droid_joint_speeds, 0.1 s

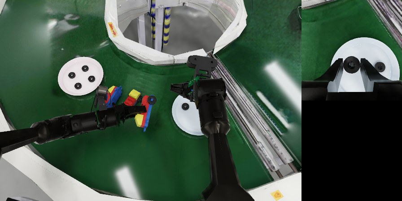R joints 16 123 -110 -3 56 13, 520 -156 114, 45 8 -89, 9 -99 -4, 27. L joints -24 113 -53 48 -56 -105, 406 -17 132, 51 -85 -15, 8 22 -97, 31. Camera 168 -115 748, 41 13 -90, 27 -96 -1

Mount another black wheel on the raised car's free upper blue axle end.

[0.25, -0.64, 0.46, 0.17, -0.13, -0.14, 1.00, 0.00, 0.00, 0.00, 0.00, 0.00, 0.00, 1.00]
